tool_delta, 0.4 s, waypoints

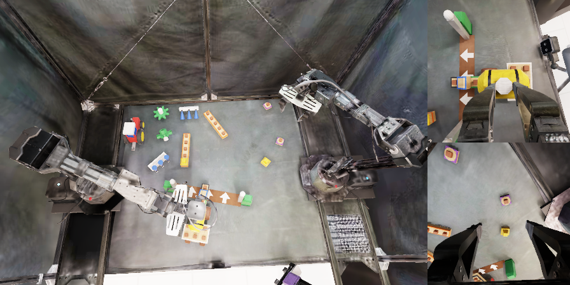R 301 837 505, -1 100 0, 81 1 -59, 64. L -66 855 123, 50 86 -9, -15 -1 -99, 24. Camera 1033, 0 91 42, 100 0 0

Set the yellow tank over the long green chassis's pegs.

R500499500500501500501 L501474501500500500476
